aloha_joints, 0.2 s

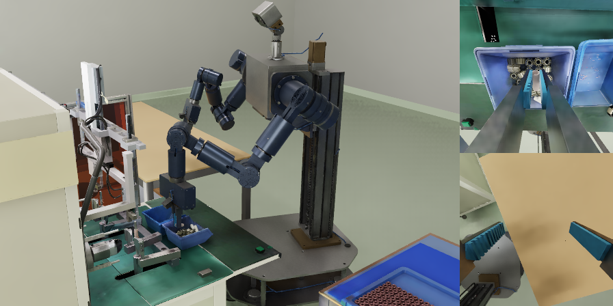R joints 120 -68 60 134 34 -128 -129, 379 -423 120, 30 2 -95, -1 -100 -2, 92. L joints -125 -92 107 -87 -9 120 -42, 555 405 71, 3 1 -100, 38 -93 0, 10. Torso joints 491. Base. Camera 795 2010 917, -24 -91 -34, -97 26 0
[-2.190, -1.597, 1.871, -1.513, -0.155, 2.088, -0.730, 0.10, 2.098, -1.184, 1.056, 2.335, 0.597, -2.241, -2.257, 1.00, 0.491, 0.000, 0.000, 0.000]

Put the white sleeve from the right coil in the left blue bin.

[-2.189, -1.597, 1.871, -1.511, -0.156, 2.083, -0.730, 0.05, 2.098, -1.184, 1.056, 2.335, 0.597, -2.241, -2.257, 1.00, 0.491, 0.000, 0.000, 0.000]
